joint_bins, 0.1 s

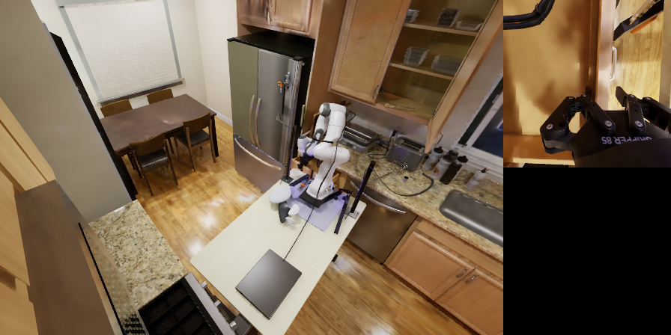R joints 25 36 20 -143 -68 158 26, 208 282 -96, 0 -19 -98, -99 12 -3, 55. Camera -1413 -451 1382, 58 49 -65, 65 -76 0

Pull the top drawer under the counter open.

127 128 129 128 127 128 128 162
